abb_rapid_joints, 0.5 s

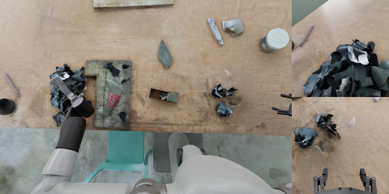R joints -50 57 51 -103 27 17 74, 299 -402 134, 39 58 -71, 82 -57 -3, 69. L joints -90 89 122 -89 -113 8 51, 355 699 81, 31 70 -65, 71 -62 -34, 60. Camera 301 192 855, 4 8 -100, -1 -100 -8
T_ROB_R: MoveAbsJ [-49.5,57.2,50.8,-103.3,26.5,17.5,74.0], vmax, fine, tool0;
T_ROB_R: g_MoveTo 69.4;
T_ROB_L: MoveAbsJ [-89.7,88.8,122.4,-89.2,-112.9,8.4,51.3], vmax, fine, tool0;
T_ROB_L: g_MoveTo 59.8;

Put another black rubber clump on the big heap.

T_ROB_L: MoveAbsJ [-90.0,89.5,122.0,-90.3,-112.7,9.3,52.1], vmax, fine, tool0;
T_ROB_L: g_MoveTo 64.2;
